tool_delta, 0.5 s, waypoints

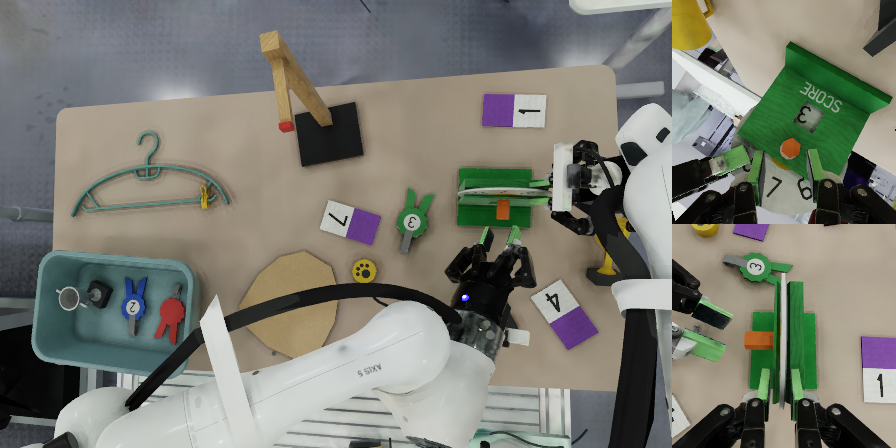R 187 716 86, -57 82 2, 5 1 100, 20. L 133 738 23, 36 51 78, -83 56 1, 40. Camera 860, -19 98 6, 98 19 0

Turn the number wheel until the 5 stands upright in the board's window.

R501502500501502499499 L500500500500500500499
